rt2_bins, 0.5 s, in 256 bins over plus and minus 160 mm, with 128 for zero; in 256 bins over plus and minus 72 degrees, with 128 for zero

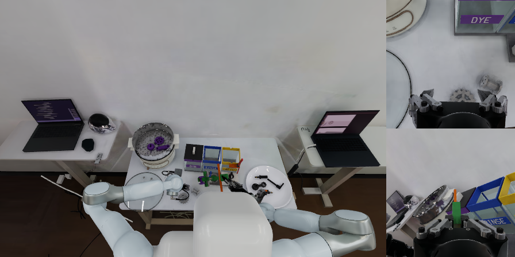R 452 -130 261, 76 63 -17, 40 -66 -64, 14. L 450 138 106, 32 -3 -95, -11 -99 -1, 89. Camera -68 36 1339, 64 1 -77, 1 -100 -1

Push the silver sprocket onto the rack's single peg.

0 128 128 128 128 128 128 255 101 118 101 128 132 129 1
